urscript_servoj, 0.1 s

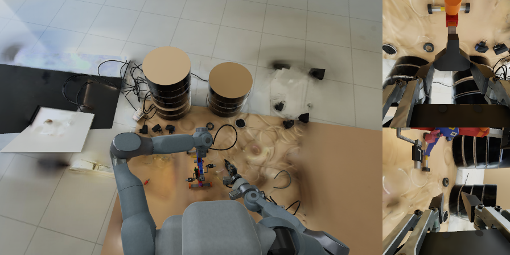R joints -84 38 -5 113 -50 -22 0, 383 -168 227, 82 30 -49, 48 12 87, 32. L joints -25 -73 84 -92 31 -1 64, 530 -11 300, 41 1 -91, -1 100 0, 55. Camera 66 52 1517, 40 -2 -92, -5 -100 0
servoj([-1.4615, 0.6618, -0.0841, 1.9779, -0.8761, -0.3789, 0.0013]) # right
rq_move(176) # right
servoj([-0.4421, -1.2774, 1.4601, -1.5974, 0.5327, -0.0200, 1.1131]) # left
rq_move(116) # left

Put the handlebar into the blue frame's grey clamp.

servoj([-1.5668, 0.6674, -0.0139, 1.7560, -1.0020, -0.4040, 0.1887]) # right
rq_move(218) # left
